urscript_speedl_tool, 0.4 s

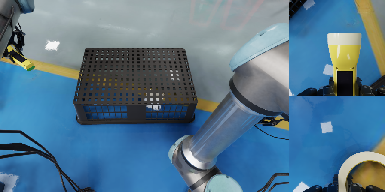R 571 767 417, 0 100 -1, -42 0 91, 16. L -508 511 561, -1 100 0, 57 1 82, 35. Camera 794, 3 81 59, 100 -3 0

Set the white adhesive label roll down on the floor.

speedl(in_tool([0.000, 0.000, 0.006, 0.00, 0.00, 0.00]), a=5) # right
rq_move(101) # right
speedl(in_tool([0.000, 0.000, 0.000, 0.00, 0.00, 0.00]), a=5) # left
rq_move(254) # left
